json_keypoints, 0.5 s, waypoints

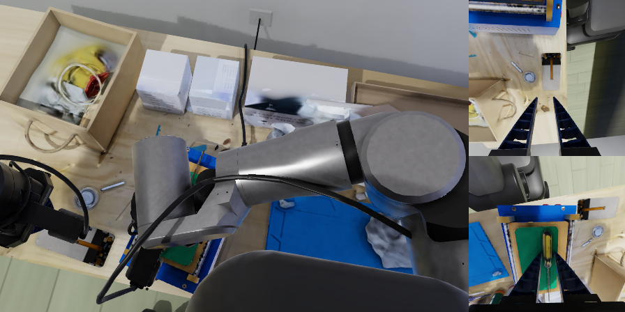R 218 155 129, -1 12 -99, 19 97 12, 25. L 190 373 161, 0 0 -100, -99 14 0, 30. Camera 131 23 848, 31 5 -95, 17 -99 0
{"right": {"points": [219.9, 140.5, 248.3, 213.8, 133.2, 126.6, 222.5, 177.0, 131.8]}, "left": {"points": [190.0, 372.5, 281.2, 165.2, 376.4, 161.2, 214.9, 369.2, 161.2]}}

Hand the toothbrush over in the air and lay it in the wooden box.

{"right": {"points": [224.2, 125.5, 291.6, 218.4, 119.0, 169.8, 228.7, 162.7, 175.4]}, "left": {"points": [189.9, 372.3, 281.2, 165.3, 376.2, 161.2, 214.5, 369.1, 161.2]}}
